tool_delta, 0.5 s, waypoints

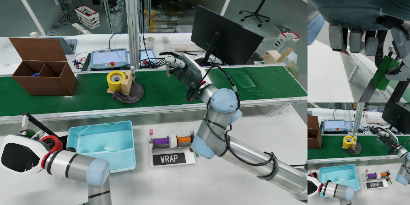R 71 426 512, -89 -44 10, -17 54 83, 96, tips 39 54 200, 46 166 207, 32 113 125, 3 132 142, -23 143 118. L -456 586 220, -36 50 79, -92 -4 -40, 21, tips -18 102 189, -21 135 196, -19 114 125, -3 124 104, 16 127 84. Camera 818, 5 83 56, 100 -6 0

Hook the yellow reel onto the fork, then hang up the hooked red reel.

R500500500m500500500 L502500503499500500526t500500500i500499500
